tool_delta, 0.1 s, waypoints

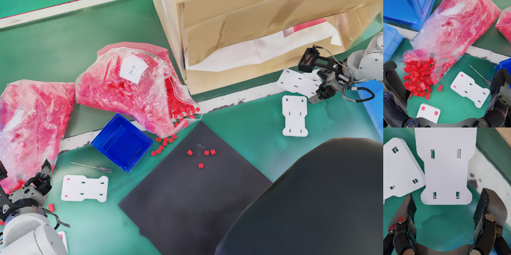R 374 1004 415, -34 94 4, 49 14 86, 89. L -387 815 122, -44 60 66, 84 1 55, 120. Camera 1024, 0 96 28, 100 0 0

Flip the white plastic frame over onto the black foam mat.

R499500502500500500499
